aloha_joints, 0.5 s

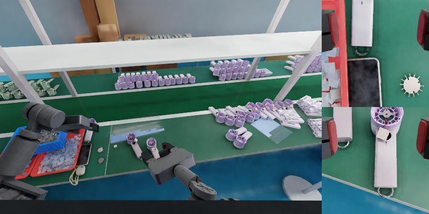R joints 112 -100 13 90 -19 -75 -125, 548 40 121, 66 34 -67, 46 -89 0, 106. L joints -111 -81 108 -101 -2 92 -25, 700 492 118, 49 8 -87, 9 -100 -4, 106. Torso joints 592. Base. Camera 132 1 847, 74 1 -68, 0 -100 0
[-1.943, -1.405, 1.879, -1.769, -0.037, 1.611, -0.436, 1.00, 1.954, -1.738, 0.221, 1.577, -0.325, -1.301, -2.188, 1.00, 0.592, 0.000, 0.000, 0.000]

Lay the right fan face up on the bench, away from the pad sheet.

[-1.942, -1.405, 1.879, -1.769, -0.037, 1.611, -0.436, 1.00, 1.954, -1.738, 0.221, 1.577, -0.325, -1.301, -2.188, 1.00, 0.592, 0.017, 0.004, -0.012]
